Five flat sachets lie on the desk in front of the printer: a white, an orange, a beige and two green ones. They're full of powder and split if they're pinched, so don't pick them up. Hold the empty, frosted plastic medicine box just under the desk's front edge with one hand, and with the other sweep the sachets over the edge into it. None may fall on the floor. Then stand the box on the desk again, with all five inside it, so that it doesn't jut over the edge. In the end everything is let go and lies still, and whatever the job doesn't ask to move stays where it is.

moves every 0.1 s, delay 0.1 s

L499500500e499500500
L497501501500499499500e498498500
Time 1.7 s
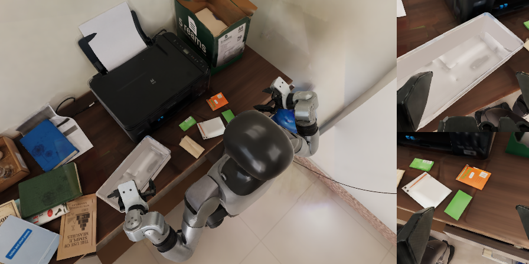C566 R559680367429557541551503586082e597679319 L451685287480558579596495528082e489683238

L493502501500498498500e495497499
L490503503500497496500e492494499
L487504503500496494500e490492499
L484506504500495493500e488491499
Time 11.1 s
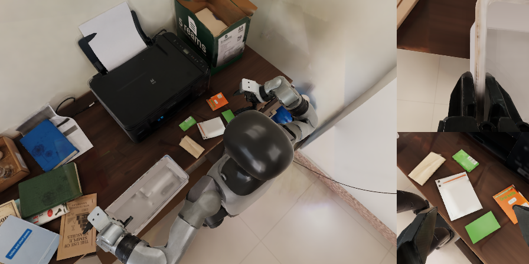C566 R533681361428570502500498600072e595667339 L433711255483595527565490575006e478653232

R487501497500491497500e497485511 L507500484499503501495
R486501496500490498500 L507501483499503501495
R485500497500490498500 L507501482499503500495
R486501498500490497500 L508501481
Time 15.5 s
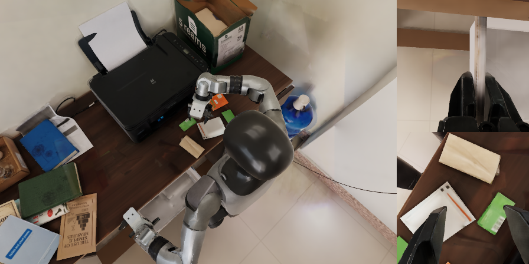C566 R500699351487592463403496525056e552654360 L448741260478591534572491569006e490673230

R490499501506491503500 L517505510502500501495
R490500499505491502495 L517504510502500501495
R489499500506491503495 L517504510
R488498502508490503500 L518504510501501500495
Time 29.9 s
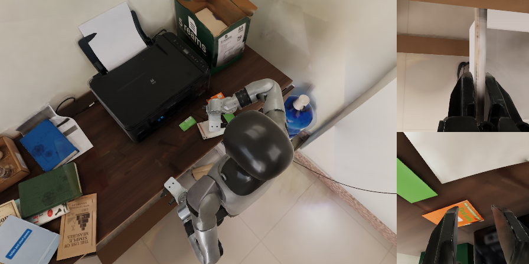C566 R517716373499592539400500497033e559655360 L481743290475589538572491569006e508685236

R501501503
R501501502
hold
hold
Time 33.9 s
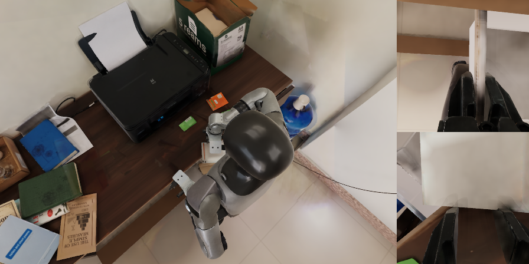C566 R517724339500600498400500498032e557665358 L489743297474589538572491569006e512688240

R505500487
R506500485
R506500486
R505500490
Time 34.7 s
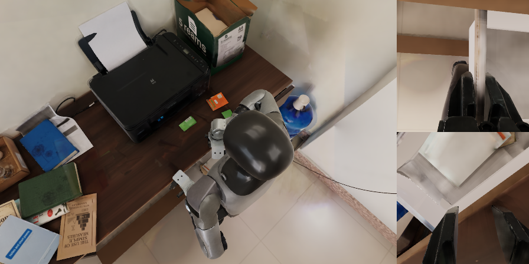C566 R519724334499600499400499498032e556666357 L489743296474589538572491569006e512688240

R504494493
R503494494
R503493495
R502494496
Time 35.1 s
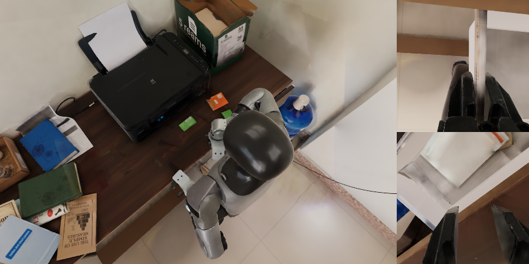C566 R519722333499600499400499498032e555665358 L489743296474589538572491569006e512688240

R502495496
R502495496
R502495497
R502494497
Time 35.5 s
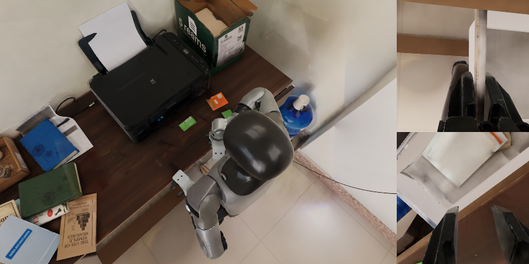C566 R519721333499600499400499498032e554664358 L489743297474589538572491569006e512688240

R502494497e496492502
R501494497e496491502
R503496497
R504497496
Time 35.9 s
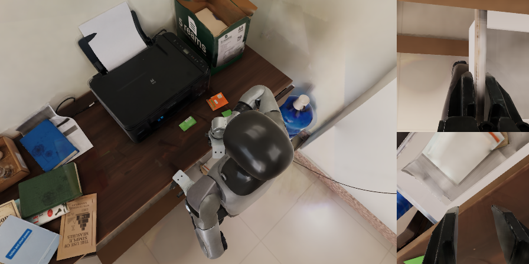C566 R519719333499600499400499498032e554662358 L489743297474589538572491569006e512688240

R503496497
R502495497
R501495497
R502496497
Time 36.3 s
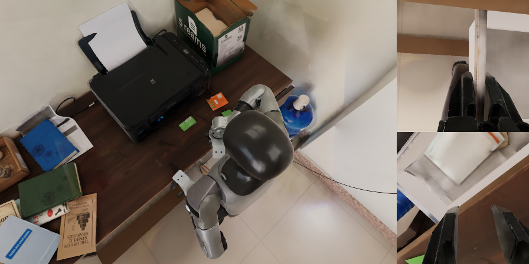C566 R519718333499600499400499498032e554661359 L489743297474589538572491569006e512688240

R502498497
R502499497
R502499497
R502499497
R501499498
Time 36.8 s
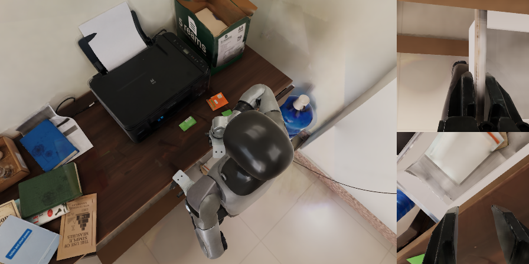C566 R520717333499600499400499498032e554661359 L489743297474589538572491569006e512688240

hold
hold
hold
hold
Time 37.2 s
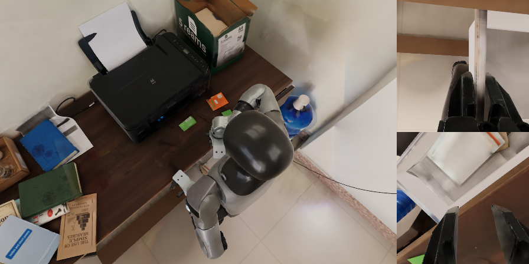C566 R520717332500600498400500498032e554660359 L489743297474589538572491569006e512688240

R503502511503503498500e502496501
R513508539510512495500e509486504
R529511575518525491500e519475505
R548507601524536490500e528467504
R562498606526540491500e530467500
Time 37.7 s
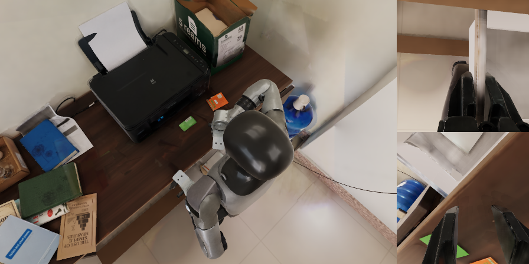C566 R525718350506599513402504517032e558655360 L489743296474589538572491569006e512688240

R565491591524536493500e527472497
R551491561517526496500e519483496
R529496530508513497500e509492498
R512500511503505499500
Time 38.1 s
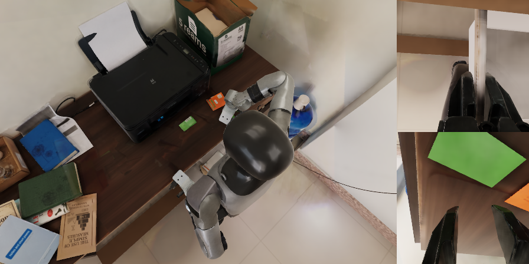C566 R544715379521592532415501553032e567645360 L489743296474589538572491569006e512688240

R504500504
R502500503
R503500503
R502500503
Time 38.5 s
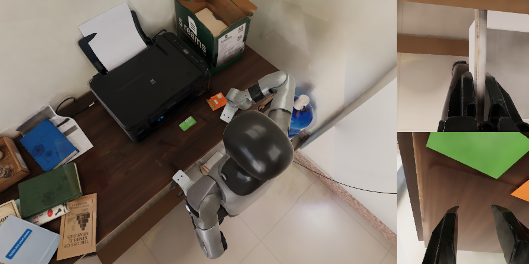C566 R545715380522592533417501555032e567645360 L489743296474589538572491569006e512688240

R502500502
R501500502
hold
hold
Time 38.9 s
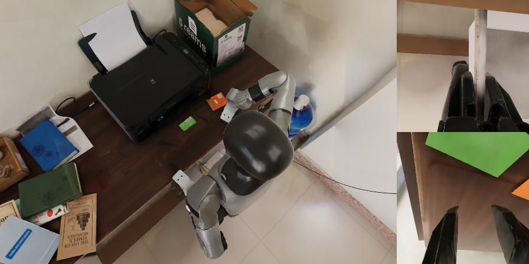C566 R545715380523592533417500556032e567645360 L489743296474589538572491569006e512688240

hold
hold
R500506501
R499512502500498500500
R499516502
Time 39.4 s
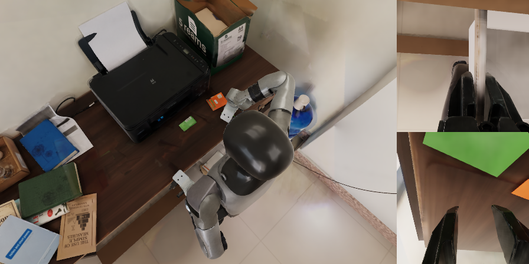C566 R545716381523591534417500556032e567646360 L489743296474589538572491569006e512688240

R498516503500497500500
R498516504
R499512503
R500509502
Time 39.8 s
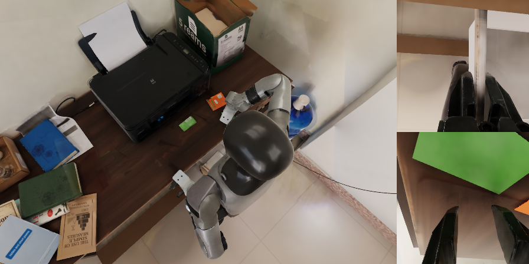C566 R545723381522592534416501554032e565649360 L489743296474589538572491569006e512688240

R500505499
R499504498
R496503493
R493502487
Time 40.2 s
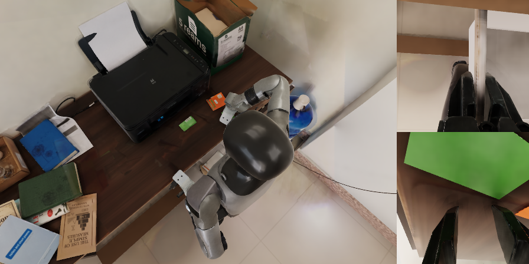C566 R544724382522591535416500554032e564651360 L489743296474589538572491569006e512688240

R490502483
R490502481
R491502482
R492502482
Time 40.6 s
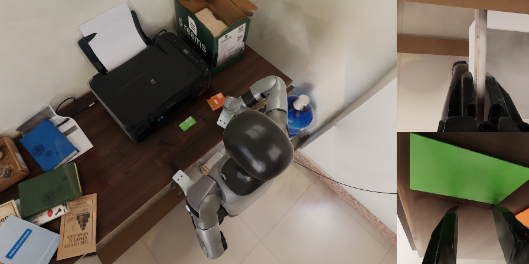C566 R541724378521591536415498553032e561652360 L489743296474589538572491569006e512688240

R491501482
R491502481
R491502480
R491502480497499500500
